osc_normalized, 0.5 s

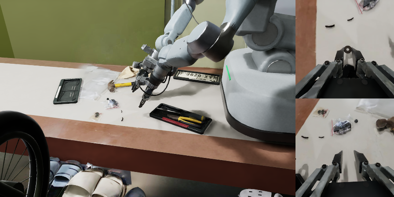R 511 -47 65, 53 26 -80, 35 -93 -7, 28. L 446 99 61, 45 -3 -89, -7 -100 0, 17. Camera 261 1202 754, 12 -85 -51, -99 -13 0

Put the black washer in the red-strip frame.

[0.399, 0.031, -0.044, -0.031, -0.076, 0.117, 0.46, -0.417, 0.040, -0.022, 0.006, 0.106, 0.075, 1.00]
